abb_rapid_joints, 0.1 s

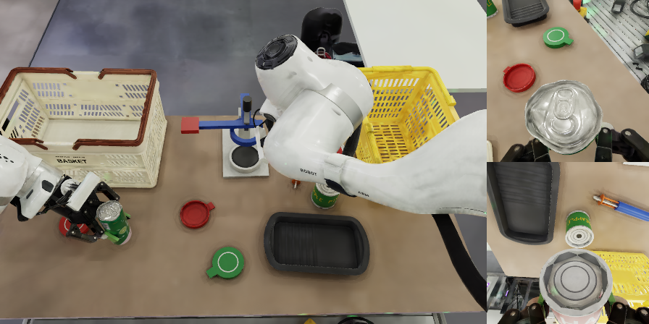R joints 21 -5 14 -119 -22 103 -55, 445 -209 219, 8 -43 -90, 99 17 1, 68. L joints -30 -12 33 -151 -43 116 137, 342 264 88, -22 -71 -67, -96 29 1, 54. Camera -10 -4 864, 57 -2 -82, -2 -100 2
T_ROB_R: MoveAbsJ [20.7,-4.8,13.7,-119.1,-22.5,102.6,-55.0], vmax, fine, tool0;
T_ROB_R: g_MoveTo 67.8;
T_ROB_L: MoveAbsJ [-30.5,-12.3,33.1,-151.4,-43.4,115.8,137.4], vmax, fine, tool0;
T_ROB_L: g_MoveTo 53.8;

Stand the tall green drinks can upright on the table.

T_ROB_R: g_MoveTo 27.5;
T_ROB_L: MoveAbsJ [-30.4,-11.6,35.0,-154.1,-48.7,117.0,141.0], vmax, fine, tool0;
T_ROB_L: g_MoveTo 13.4;
